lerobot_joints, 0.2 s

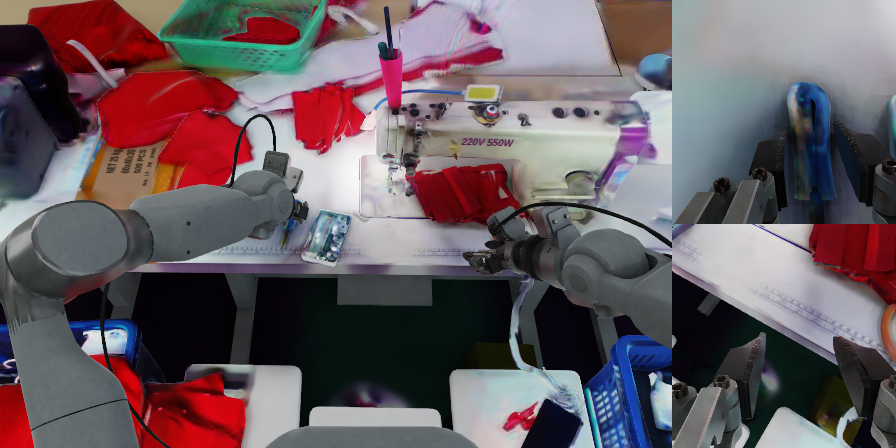R joints 81 36 -129 112 115 -21 5, 545 -207 122, 53 31 -79, 50 -87 0, 47. L joints -48 -70 111 -76 -143 20 -22, 700 136 14, 50 -7 -87, -22 -97 -5, 30. Camera 14 12 990, 56 3 -83, 2 -100 -2
{"right_j1.pos": 80.5, "right_j2.pos": 36.0, "right_j3.pos": -128.6, "right_j4.pos": 112.1, "right_j5.pos": 114.7, "right_j6.pos": -20.6, "right_j7.pos": 4.7, "right_grip.pos": 47, "left_j1.pos": -47.8, "left_j2.pos": -69.9, "left_j3.pos": 110.9, "left_j4.pos": -76.3, "left_j5.pos": -143.2, "left_j6.pos": 19.8, "left_j7.pos": -21.8, "left_grip.pos": 29}

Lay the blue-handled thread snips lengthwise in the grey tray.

{"right_j1.pos": 80.5, "right_j2.pos": 36.0, "right_j3.pos": -128.6, "right_j4.pos": 112.1, "right_j5.pos": 114.7, "right_j6.pos": -20.6, "right_j7.pos": 4.7, "right_grip.pos": 46, "left_j1.pos": -48.1, "left_j2.pos": -70.0, "left_j3.pos": 110.8, "left_j4.pos": -76.3, "left_j5.pos": -143.3, "left_j6.pos": 19.9, "left_j7.pos": -21.8, "left_grip.pos": 21}
